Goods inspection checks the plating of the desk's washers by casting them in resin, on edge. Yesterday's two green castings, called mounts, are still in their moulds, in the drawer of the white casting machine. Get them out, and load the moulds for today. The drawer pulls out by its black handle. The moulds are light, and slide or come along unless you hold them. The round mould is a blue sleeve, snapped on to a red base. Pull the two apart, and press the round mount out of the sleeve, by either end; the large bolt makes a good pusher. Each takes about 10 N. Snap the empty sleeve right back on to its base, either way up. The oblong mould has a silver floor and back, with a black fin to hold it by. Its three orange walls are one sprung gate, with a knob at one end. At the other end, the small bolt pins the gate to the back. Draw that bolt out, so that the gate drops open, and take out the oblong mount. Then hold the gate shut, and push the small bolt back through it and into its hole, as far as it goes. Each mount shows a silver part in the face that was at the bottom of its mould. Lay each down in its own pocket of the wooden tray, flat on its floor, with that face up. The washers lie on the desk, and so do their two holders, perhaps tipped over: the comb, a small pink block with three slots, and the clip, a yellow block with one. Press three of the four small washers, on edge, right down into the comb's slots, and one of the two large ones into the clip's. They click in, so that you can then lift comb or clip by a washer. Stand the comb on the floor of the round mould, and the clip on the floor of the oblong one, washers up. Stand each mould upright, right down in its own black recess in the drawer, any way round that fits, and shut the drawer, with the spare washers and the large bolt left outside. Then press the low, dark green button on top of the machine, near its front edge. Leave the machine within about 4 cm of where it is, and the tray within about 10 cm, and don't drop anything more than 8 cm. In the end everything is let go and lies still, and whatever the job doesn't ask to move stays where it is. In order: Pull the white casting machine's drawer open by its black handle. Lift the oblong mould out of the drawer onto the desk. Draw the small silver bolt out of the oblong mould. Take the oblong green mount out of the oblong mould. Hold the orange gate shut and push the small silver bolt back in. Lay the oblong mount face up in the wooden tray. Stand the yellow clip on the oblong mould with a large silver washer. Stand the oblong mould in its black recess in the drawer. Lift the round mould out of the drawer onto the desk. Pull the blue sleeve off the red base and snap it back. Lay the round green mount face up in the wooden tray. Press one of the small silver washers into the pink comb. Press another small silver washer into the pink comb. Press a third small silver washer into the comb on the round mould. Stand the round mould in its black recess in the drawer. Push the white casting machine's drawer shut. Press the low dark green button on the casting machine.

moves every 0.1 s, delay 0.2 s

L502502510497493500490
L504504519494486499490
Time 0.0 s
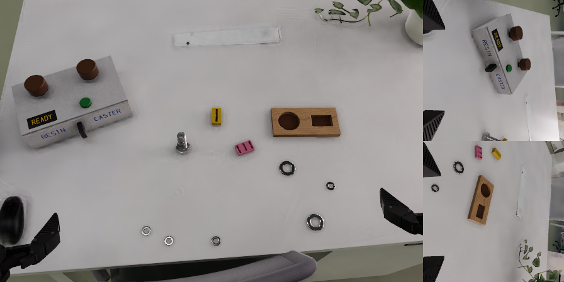C563 R587663317472559576593498536108e593649191 L416667304513558580599501483108e428651179

L510499526494485499481
L510499527494485499485
L511499531498487499477
L508500519497492498483
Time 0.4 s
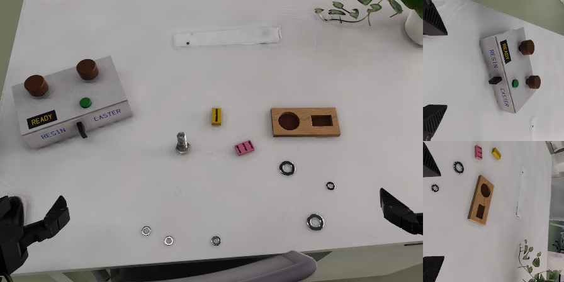C563 R587663317472559576593498536108e593649191 L416670311498566575600500503094e430657192

L505503518493491498489e468493534
L498504526492487500477e473493545
L502504536492486499480e492497558
L504504536493488498485e499498553
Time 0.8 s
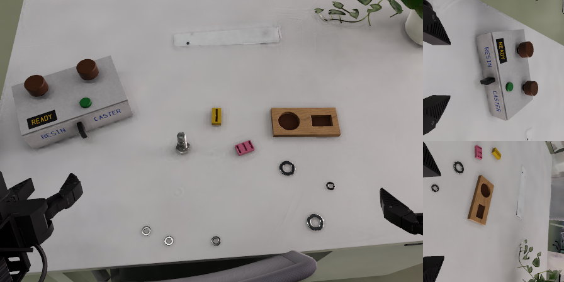C563 R587663317472559576593498536108e593649191 L420671319490568573599499514073e430659205

L507504539494490498480e504497551
L509506539496492499484
L512506534498495499489
L508503519
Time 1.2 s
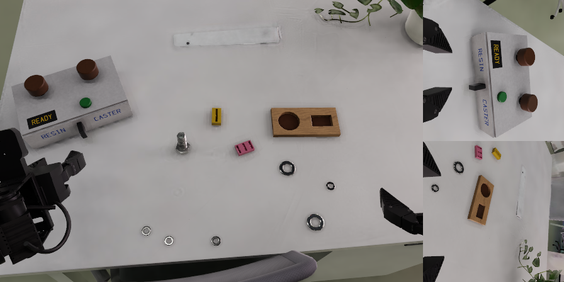C563 R587663317472559576593498536108e593649191 L421673332480574565596500529048e428658221

L505502515499498500500e488494510
L503504517498497500500e485492510
L504505516498498500500
L504503513
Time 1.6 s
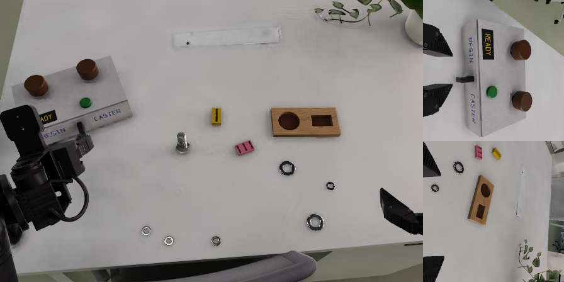C563 R587663317472559576593498536108e593649191 L423675341478575562594500534041e429656229

L503502510499498500500e490494506
L503502509e487493505
L501502507
L502501506500499500500
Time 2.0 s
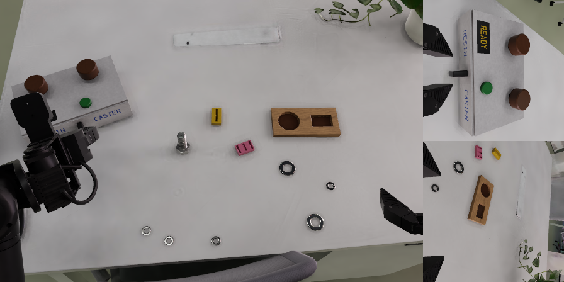C563 R587663317472559576593498536108e593649191 L425676346477576560593500537041e426654233

L501501507
L502502507499499500500e496496506
L502501505e495496505
L500500503
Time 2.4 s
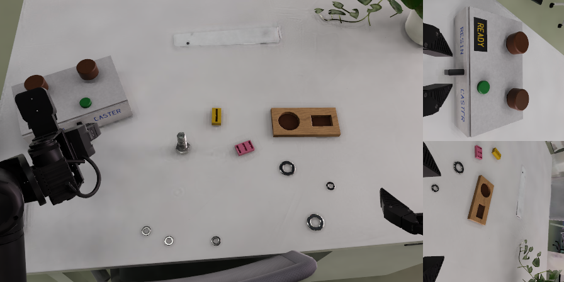C563 R587663317472559576593498536108e593649191 L425677348476577560593500538041e425653235

hold
hold
hold
L497507506
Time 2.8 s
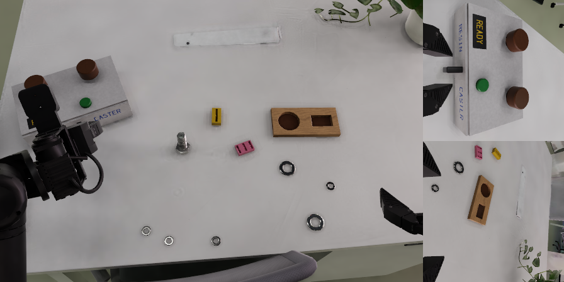C563 R587663317472559576593498536108e593649191 L425677349475577559593500538041e424652236

L496514510
L496516509500499500500
L497512507
L499507504
L498506504
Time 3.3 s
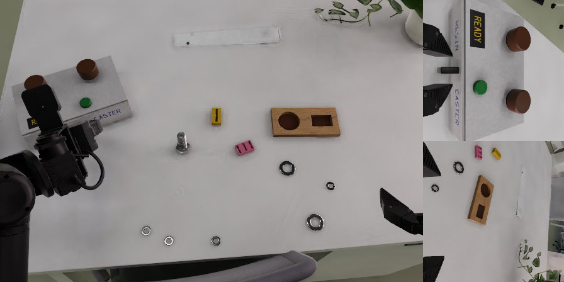C563 R587663317472559576593498536108e593649191 L424682352475577559592500539041e423652236

L498506505
L498506504
L499505504
L498505504
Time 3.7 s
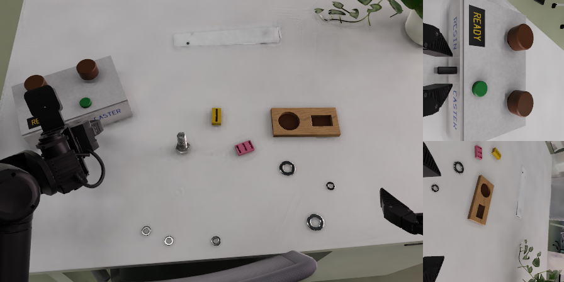C563 R587663317472559576593498536108e593649191 L423684354475577559592500539041e422651237

L498503503
L499503502
L499503503
L500502502500500500460
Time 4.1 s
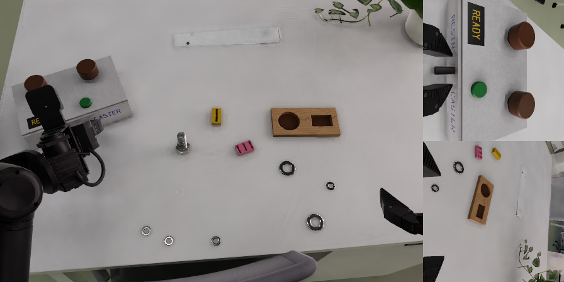C563 R587663317472559576593498536108e593649191 L423686355475577559592500539041e422651237

L500500501500500500460
L500499501500500500470
L499498501501500500490
L499498501501500500489
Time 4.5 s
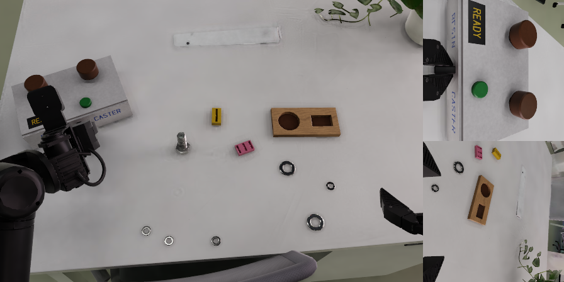C563 R587663317472559576593498536108e593649191 L423687356475577559592501539012e422651237

L500498501500500500489
L500498501
L499498501
L499498501
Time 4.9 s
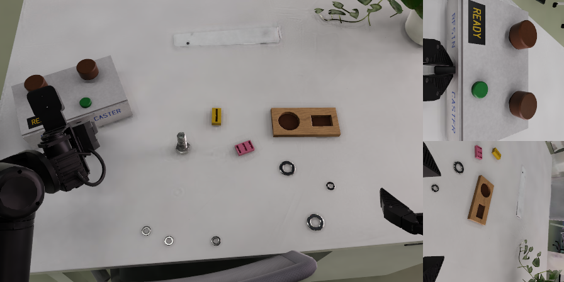C563 R587663317472559576593498536108e593649191 L423687356475577559592501539012e422651237

L500498501
L500498501
L500498501
L499498501
L499498501
L500498501
L500498501
L499498501
L499498501
L500498501
L505498488
L510498475
L512498468
L513498468
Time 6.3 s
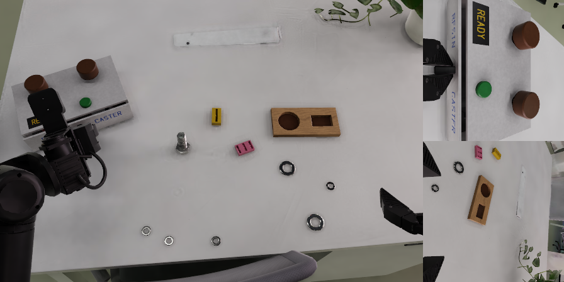C563 R587663317472559576593498536108e593649191 L424687352475577558592501539012e423652235

L513498468
L511498471
L507498481
L506498485
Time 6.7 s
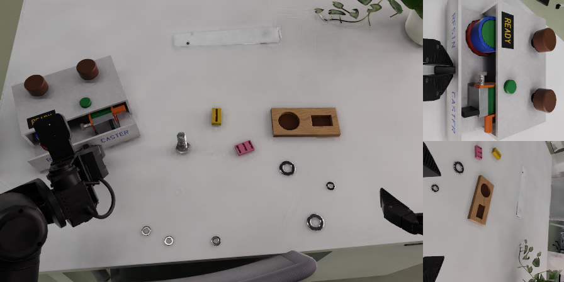C563 R587663317472559576593498536108e593649191 L429687340475577558592501539012e425656224

L506498485
L506498485
L505498488
L504498491
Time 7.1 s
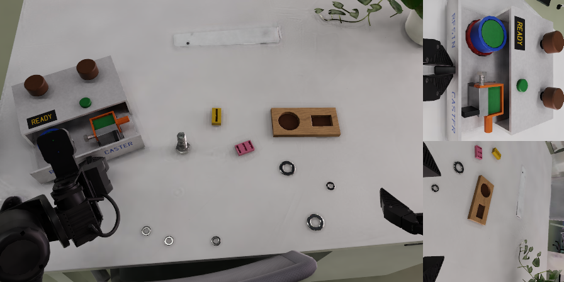C563 R587663317472559576593498536108e593649191 L432687333475577558592501539012e426657218

L502498495
L502498496
L502498495
L502498495
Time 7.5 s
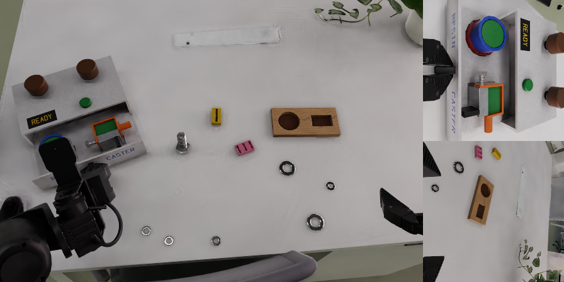C563 R587663317472559576593498536108e593649191 L433687330475577558592501539012e426658215

L502498495
L502498494
L502498495
L501498498
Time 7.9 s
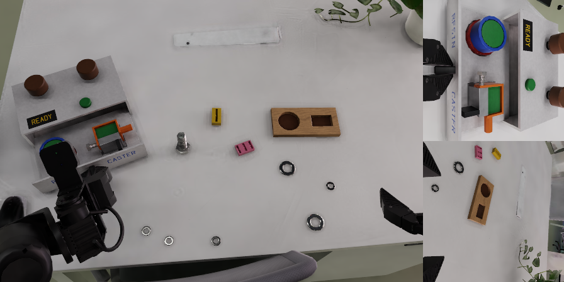C563 R587663317472559576593498536108e593649191 L434687328475577558592501539012e427658213

hold
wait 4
L500499500501500500526
L500499500501500500526
L500501500500500500522
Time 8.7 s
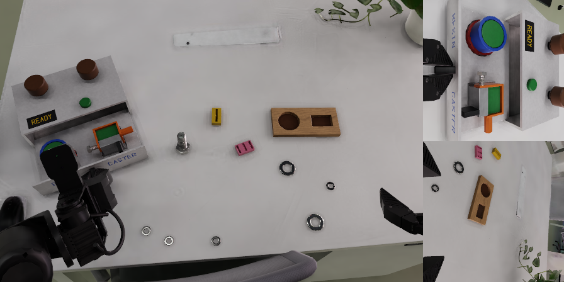C563 R587663317472559576593498536108e593649191 L435687327475577559592501539014e427658212

L500504499499500500509
L500504499
L500504499
L500504499
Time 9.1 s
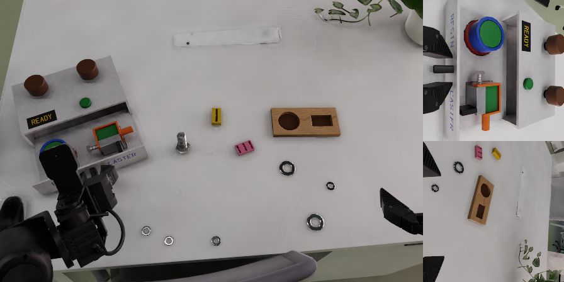C563 R587663317472559576593498536108e593649191 L435686327475576560592500539037e427658212

L500503499
L502496495
L503490490
L505486489
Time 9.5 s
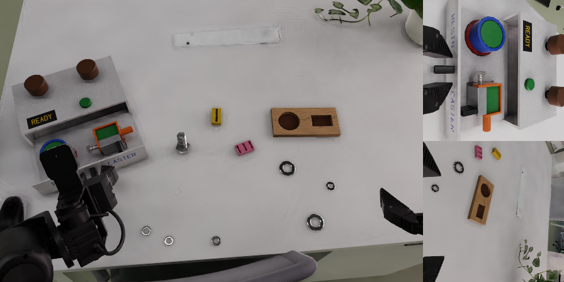C563 R587663317472559576593498536108e593649191 L435686327475577559592500539037e427658212

L504486489
L503486496500508500500
L500487503499516500500
L494485508499519501509
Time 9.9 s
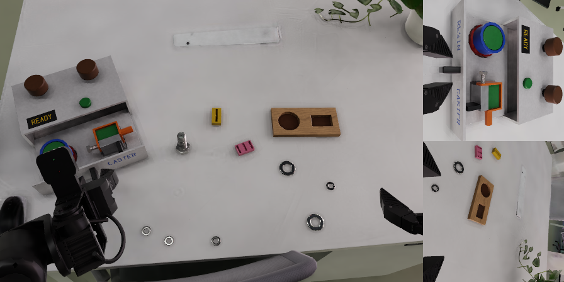C563 R587663317472559576593498536108e593649191 L437681323477577559593500536037e426658212

L494486508499519501509
L495487508500518501511e452469512
L495488509500518501507e451464511
L495491508499519502508
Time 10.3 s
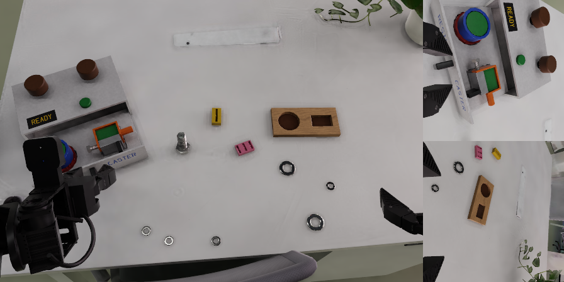C563 R587663317472559576593498536108e593649191 L437675325494578563600500510045e413651216

L496492509498519502505
L495493511499518502507e467462514
L495494513499518501505e465455511
L495498511498519502507
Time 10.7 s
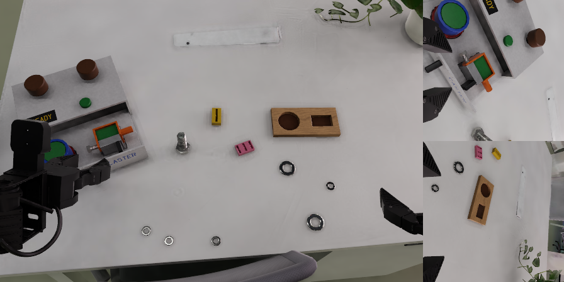C563 R587663317472559576593498536108e593649191 L437671329511578561598501481053e398638221

L496500512499519502505
L496500513499519501507
L496502513498519501505
L495501514498518501507
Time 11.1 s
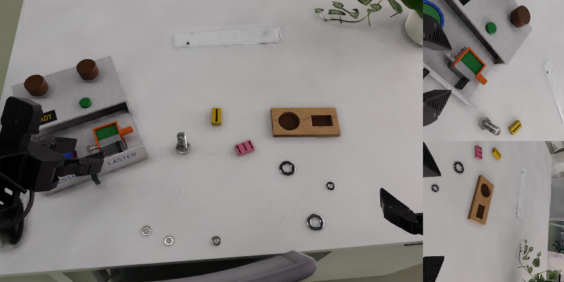C563 R587663317472559576593498536108e593649191 L435670334526579555589502454060e387622226

L496501514498518501505
L495503513499519501506
L496504513499519500500
L497507511498517500500
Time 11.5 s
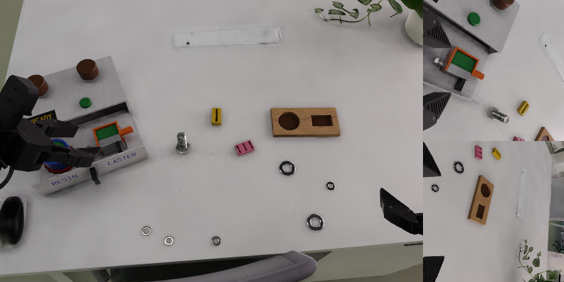C563 R587663317472559576593498536108e593649191 L434670340540581544572502431067e386615233

L497507510499513501500
L497506508499511501500
L498503504499506500500
L498503504499504500500
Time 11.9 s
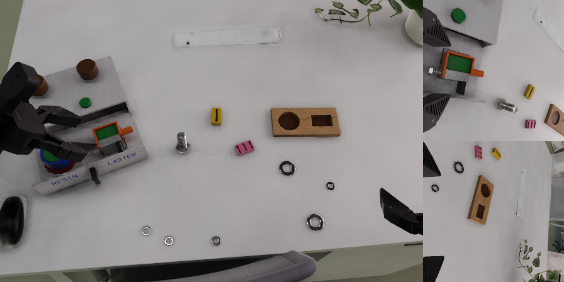C563 R587663317472559576593498536108e593649191 L433672344548582532554501416070e389614241

L499504503499507500500
L499505504499508500500
L498505505499508500500
L498504504500507500500
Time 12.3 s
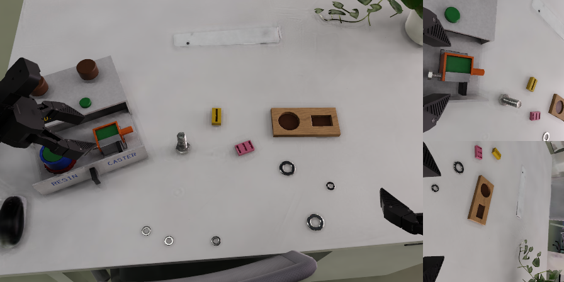C563 R587663317472559576593498536108e593649191 L433674345551582526545501411070e391615245

L498502502
hold
hold
hold
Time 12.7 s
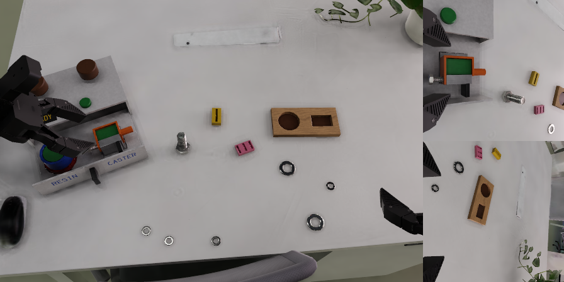C563 R587663317472559576593498536108e593649191 L432675346553582523539501408070e394616249

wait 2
L506508503
L510515505
L511516504
L507514503499501500500
L504509502
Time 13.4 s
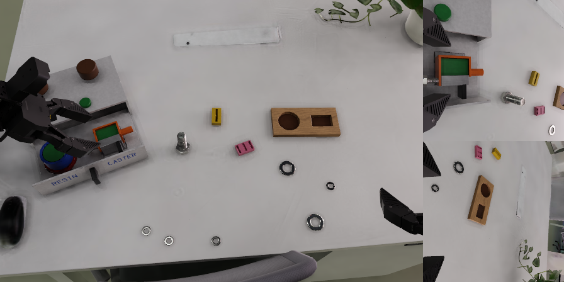C563 R587663317472559576593498536108e593649191 L435678348553582522538501408070e395617250

L503506502
L503505502
L504506502
L503506502
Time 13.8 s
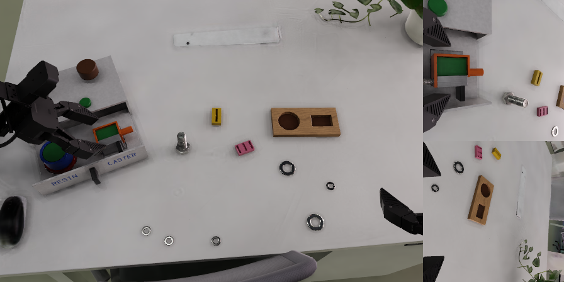C563 R587663317472559576593498536108e593649191 L437682349553582521537500407070e398618252

L503507501
L503506501
L502505500
L501504500
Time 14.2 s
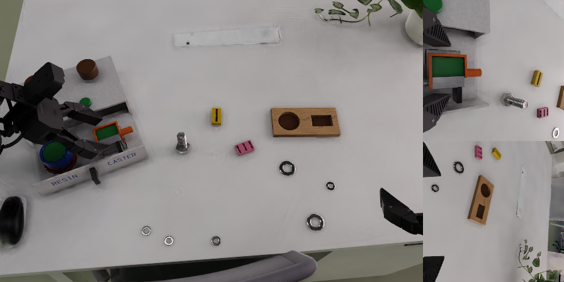C563 R587663317472559576593498536108e593649191 L438683349553582521537500407070e399619253

L500503500500499500460
L500502500500499500460
L500501500500500500460
L500501500500500500460
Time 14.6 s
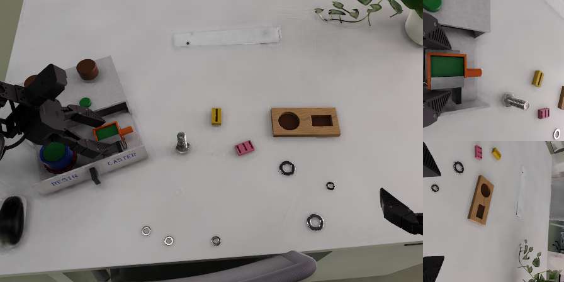C563 R587663317472559576593498536108e593649191 L439685350553582522537500407057e399620253

L500501500500500500460
L500501500500500500460
hold
hold
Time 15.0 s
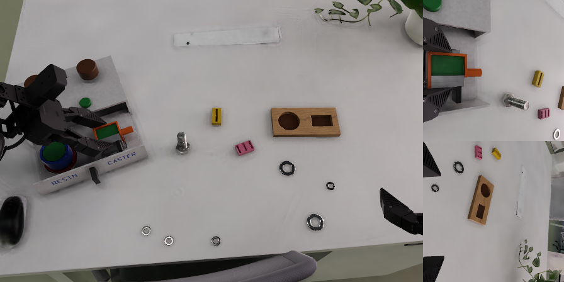C563 R587663317472559576593498536108e593649191 L439685350553582522537500407052e399620253

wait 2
L500497500
L500493501
L499485503
L498478506
L510470500
L523465492501501500490
L531468488501503499490
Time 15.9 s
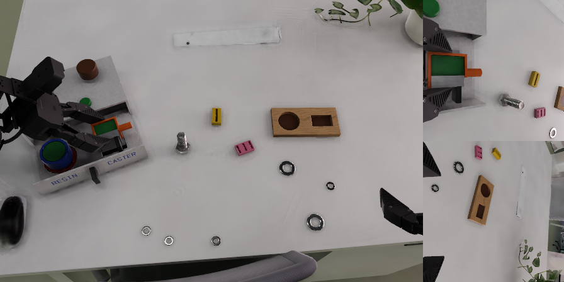C563 R587663317472559576593498536108e593649191 L439680350553582521538499407052e399618253

L531474487501503499490
L528479487
L531484486501502500490
L532490484
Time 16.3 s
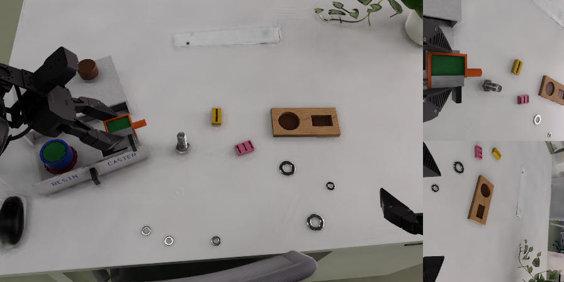C563 R587663317472559576593498536108e593649191 L450670345553582520536499407052e396616252

L533493483501502499490e504509499
L534495483501503499490e506511500
L535497483
L534497483500502500490
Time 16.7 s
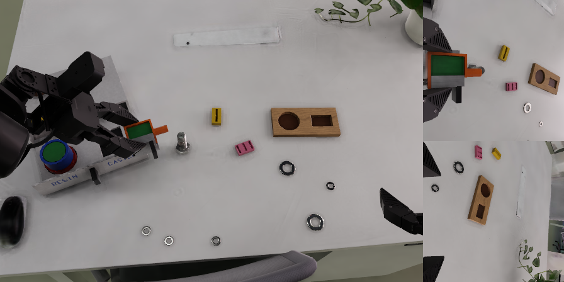C563 R587663317472559576593498536108e593649191 L463667339554582519534500406052e397618251

L522496489
L522497490
L527498487501501500490
L536496481501503499490
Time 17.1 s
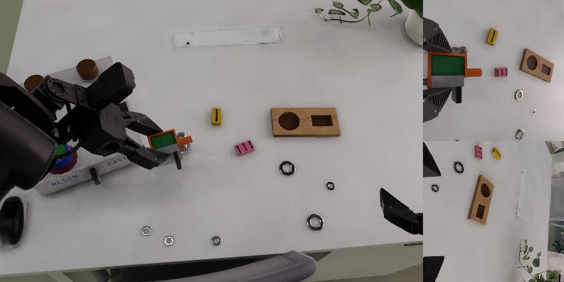C563 R587663317472559576593498536108e593649191 L474667334554582518532500405052e399621252

L522497488
L521501489500502499490
L526504487
L532505483500503500490
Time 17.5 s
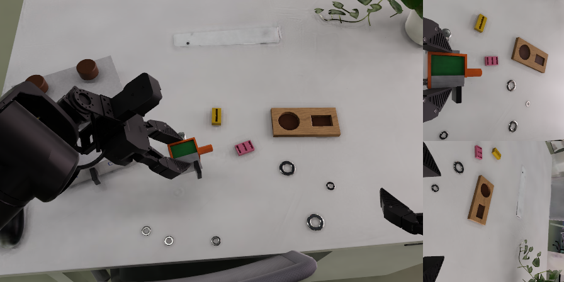C563 R587663317472559576593498536108e593649191 L485666329554582517530500405052e402624254

L530511484
L527517486
L525519485499502499490
L524522486
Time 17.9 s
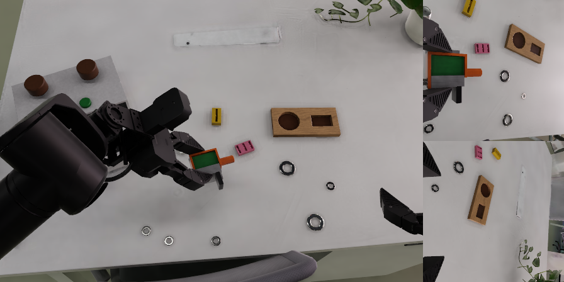C563 R587663317472559576593498536108e593649191 L496671324554582517528501404052e407628255

L522525489500502500490
L521525488
L513514493
L506512496
